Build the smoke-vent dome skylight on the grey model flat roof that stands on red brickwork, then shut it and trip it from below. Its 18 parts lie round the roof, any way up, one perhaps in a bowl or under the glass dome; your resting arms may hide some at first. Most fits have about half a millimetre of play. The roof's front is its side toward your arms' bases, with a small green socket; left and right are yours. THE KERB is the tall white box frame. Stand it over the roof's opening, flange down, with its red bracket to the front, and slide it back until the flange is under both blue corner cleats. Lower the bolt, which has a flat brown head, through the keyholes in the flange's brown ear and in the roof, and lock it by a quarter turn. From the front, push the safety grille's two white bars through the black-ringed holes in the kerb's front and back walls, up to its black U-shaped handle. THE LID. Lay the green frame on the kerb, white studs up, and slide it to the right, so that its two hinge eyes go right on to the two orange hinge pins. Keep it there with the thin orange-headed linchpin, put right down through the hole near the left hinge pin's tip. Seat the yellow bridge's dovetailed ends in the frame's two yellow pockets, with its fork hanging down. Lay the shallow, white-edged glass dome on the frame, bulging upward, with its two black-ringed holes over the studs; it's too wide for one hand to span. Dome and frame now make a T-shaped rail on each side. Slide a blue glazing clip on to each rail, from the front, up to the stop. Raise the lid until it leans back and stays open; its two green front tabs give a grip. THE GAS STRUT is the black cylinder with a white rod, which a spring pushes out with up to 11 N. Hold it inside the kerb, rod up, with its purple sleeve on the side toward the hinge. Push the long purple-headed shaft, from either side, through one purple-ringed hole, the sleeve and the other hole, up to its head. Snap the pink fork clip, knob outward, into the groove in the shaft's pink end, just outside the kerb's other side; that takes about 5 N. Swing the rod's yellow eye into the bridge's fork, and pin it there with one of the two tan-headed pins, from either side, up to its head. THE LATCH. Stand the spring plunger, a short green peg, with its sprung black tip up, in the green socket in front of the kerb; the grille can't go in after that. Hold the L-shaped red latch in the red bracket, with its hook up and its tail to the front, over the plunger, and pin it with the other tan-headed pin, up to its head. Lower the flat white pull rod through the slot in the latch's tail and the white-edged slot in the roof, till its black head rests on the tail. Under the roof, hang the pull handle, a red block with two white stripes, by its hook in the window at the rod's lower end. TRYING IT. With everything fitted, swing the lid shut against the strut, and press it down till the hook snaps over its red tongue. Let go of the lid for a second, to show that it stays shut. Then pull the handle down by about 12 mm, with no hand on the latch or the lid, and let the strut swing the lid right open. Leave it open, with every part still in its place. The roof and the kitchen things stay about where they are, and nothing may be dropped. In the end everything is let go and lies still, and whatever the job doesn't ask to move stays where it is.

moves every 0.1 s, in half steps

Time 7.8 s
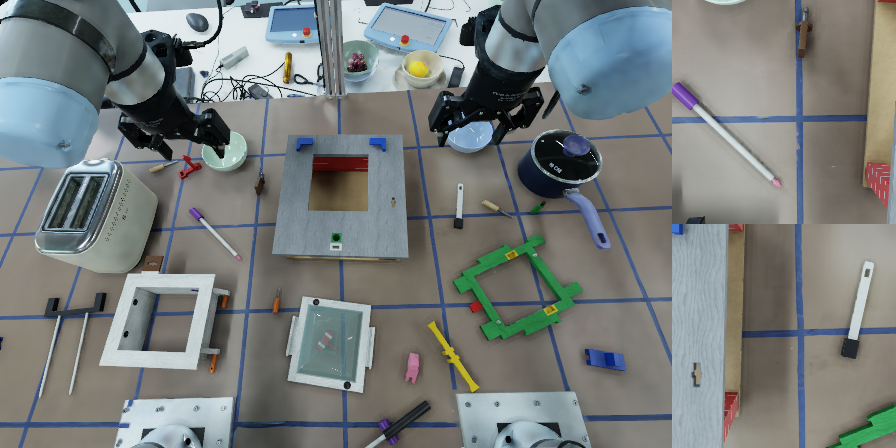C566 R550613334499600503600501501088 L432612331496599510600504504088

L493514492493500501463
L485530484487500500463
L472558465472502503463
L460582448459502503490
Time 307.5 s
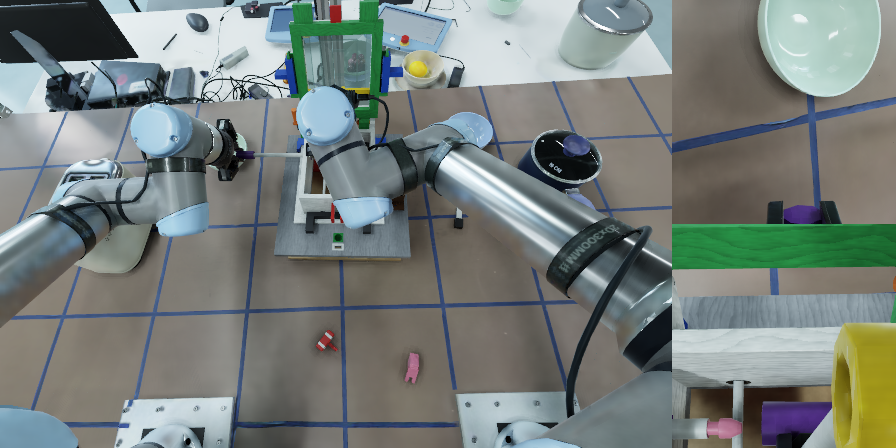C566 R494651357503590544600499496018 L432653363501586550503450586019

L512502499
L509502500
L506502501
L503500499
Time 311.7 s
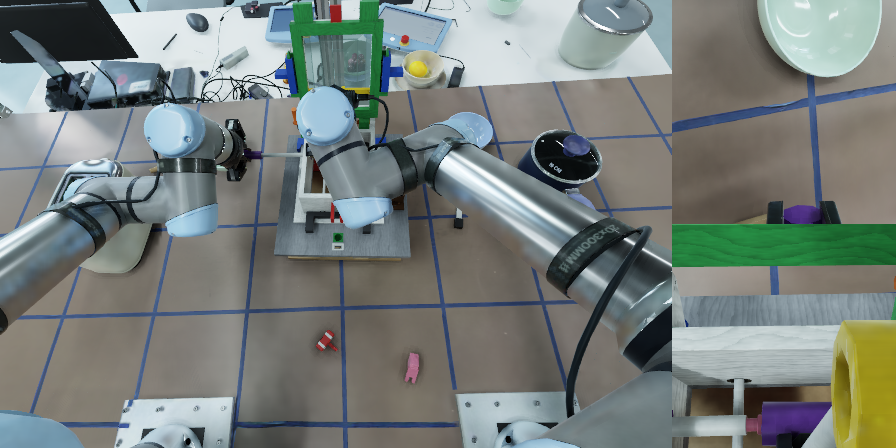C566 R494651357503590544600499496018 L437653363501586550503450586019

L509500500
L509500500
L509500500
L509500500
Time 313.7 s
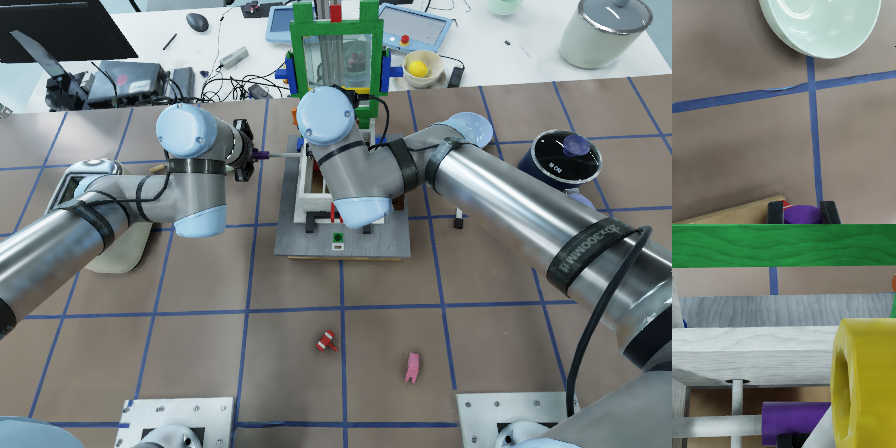C566 R494651357503590544600499496018 L442653363501586550503450586019

L504502502
hold
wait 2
R498500499500498500514
hold
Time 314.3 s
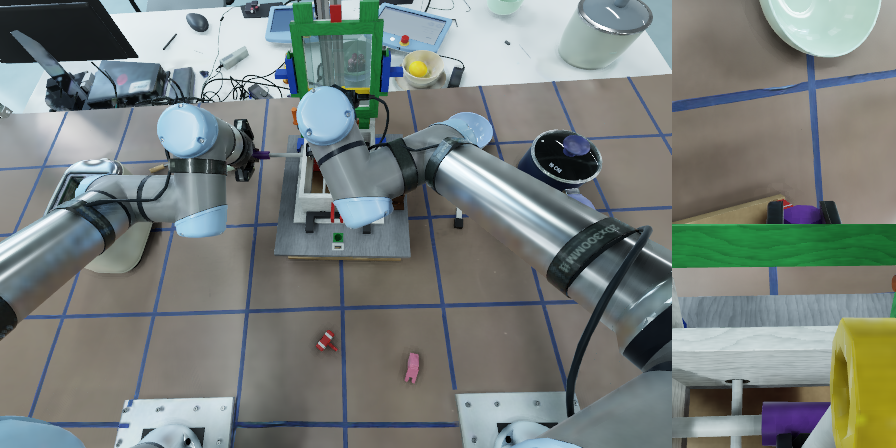C566 R494651357503590544600499496018 L442653363501586550503450586019

hold
hold
R500500500500500500496
R500500500500500500491
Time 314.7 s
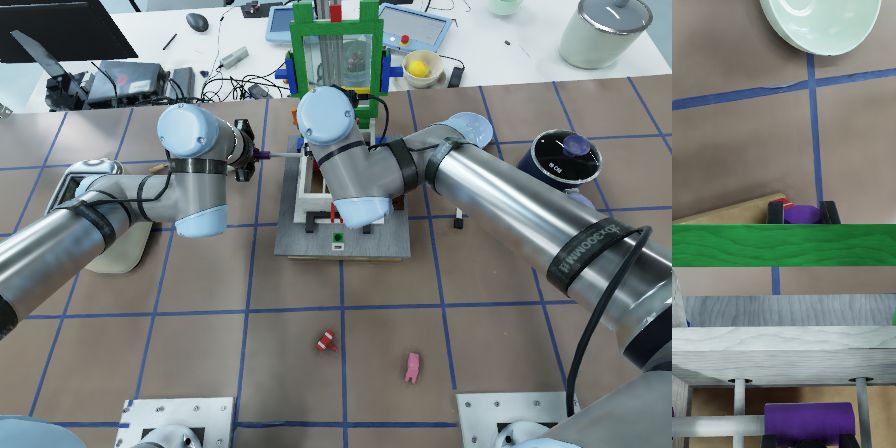C566 R494651357502590544600499497032 L442653363501586550503450586019

R500502500500500500491
R500502500500500500491
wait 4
L503498499
L504498500
L507500499
L507500499
L509500500
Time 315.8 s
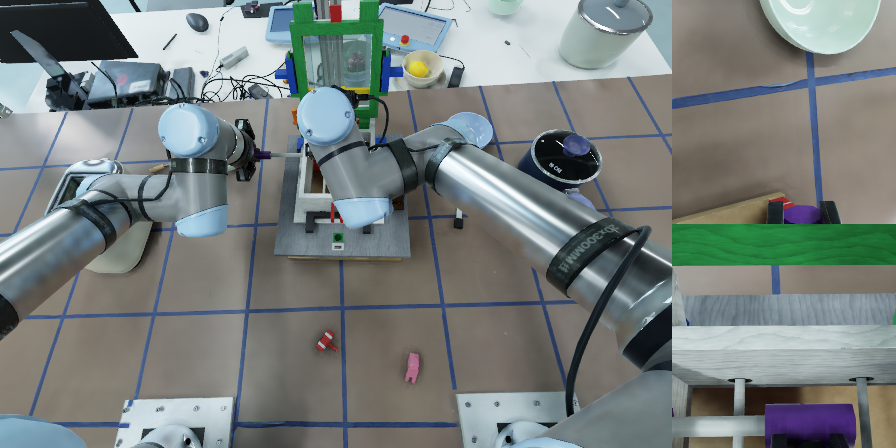C566 R494651357502590544600499497022 L442653363501586550503450586019

L510500498
L512500499
L509500500
L509500500
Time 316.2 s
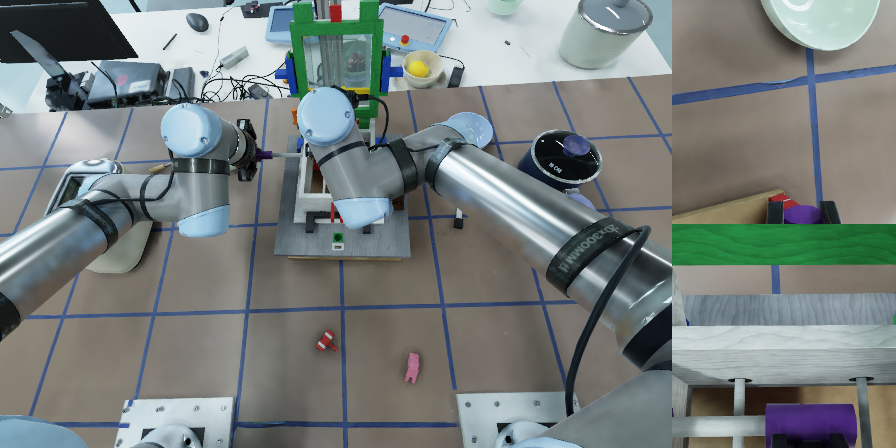C566 R494651357502590544600499497022 L443653363501586550503450586019

L509500500
L509500500
L510500498
L510500498
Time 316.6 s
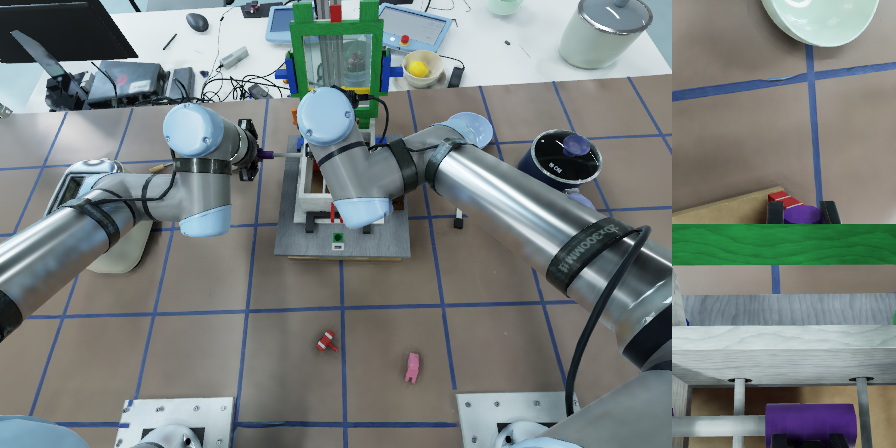C566 R494651357502590544600499497022 L444653363501586550503450586019

L510500498
L510500498
L509500500
L509500500
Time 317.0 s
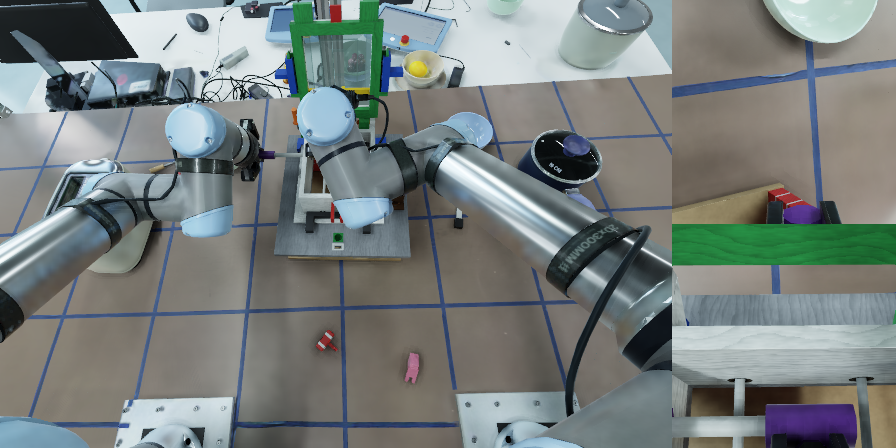C566 R494651357502590544600499497022 L445653363501586550503450586020

L509500500
L510500498
L510500498
L510500498
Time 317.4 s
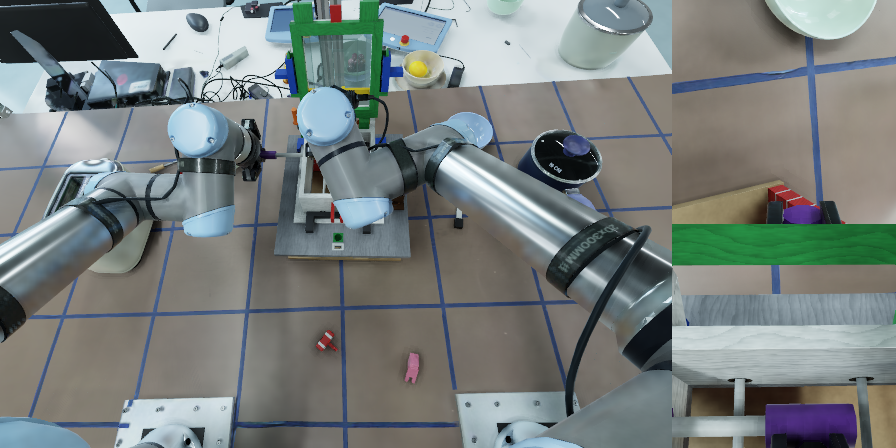C566 R494651357502590544600499497022 L446653363501586550503450586020

L510500498
L512500499
L509500500
L507500499
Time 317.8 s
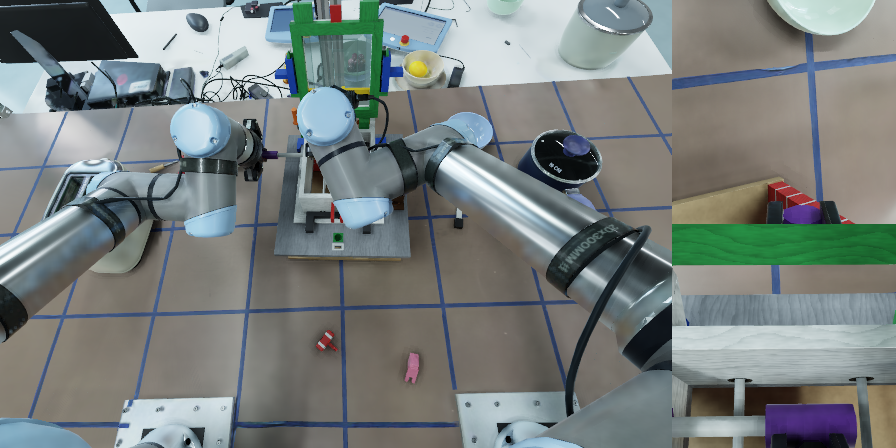C566 R494651357502590544600499497022 L447653363501586550503450586020

L504500500
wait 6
L509500500
L521500499
L527500499
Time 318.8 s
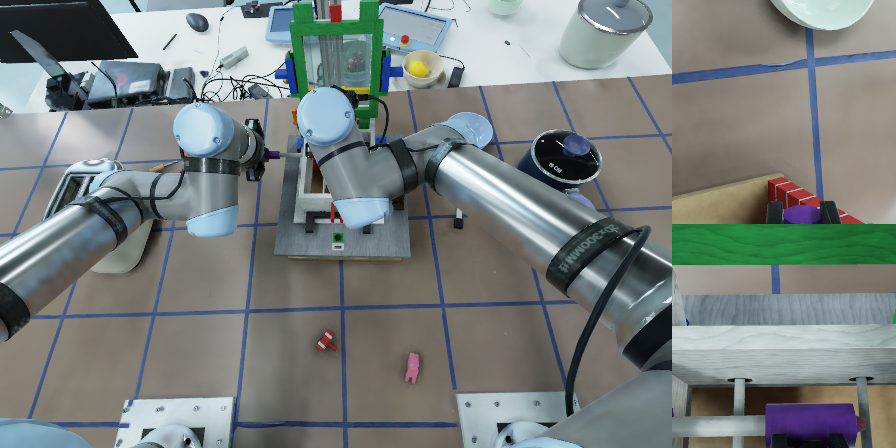C566 R494651357502590544600499497022 L448653363501586550503450586020

L529500498
L522500499
L515500500
L509500500
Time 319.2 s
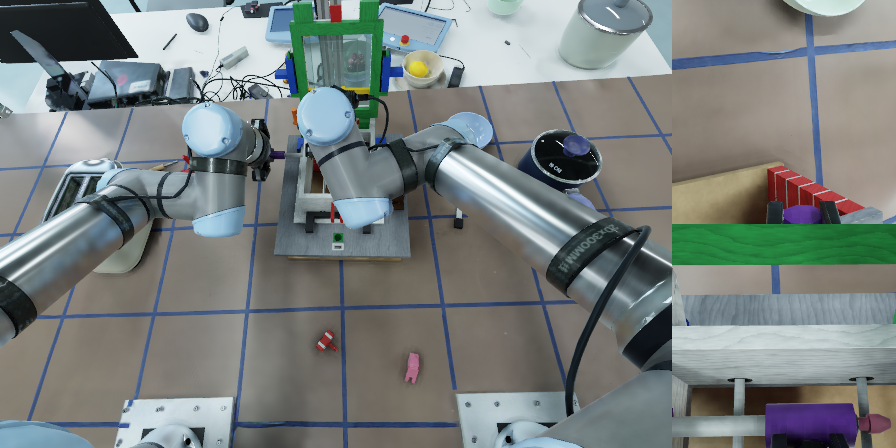C566 R494651357502590544600499497022 L451653362501586550503450586020

L504500500
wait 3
L509500500
L518502499
L524502500
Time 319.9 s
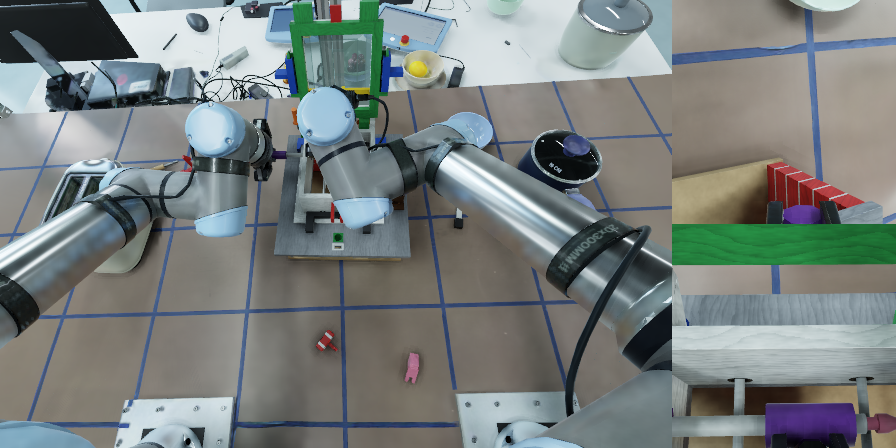C566 R494651357502590544600499497022 L452653362501586550503450586020

L527502499
L522502499
L513500500
L509500500
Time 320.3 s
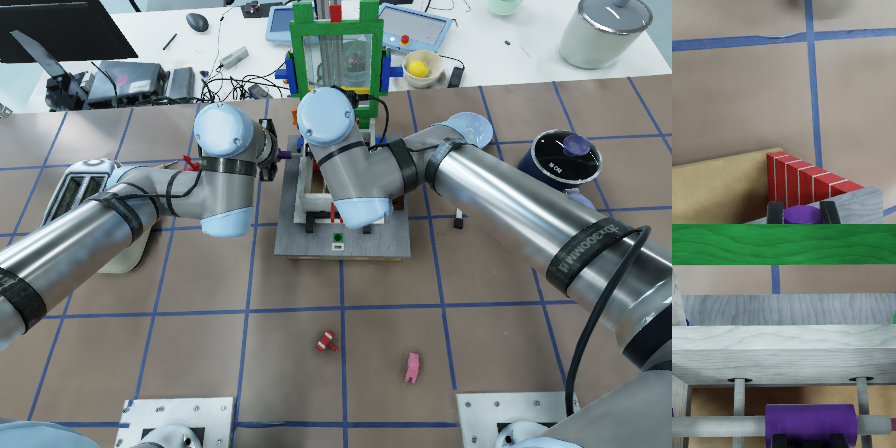C566 R494651357502590544600499497022 L455653362501586550503450586019

hold
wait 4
L504500500
L509500500
L509500500
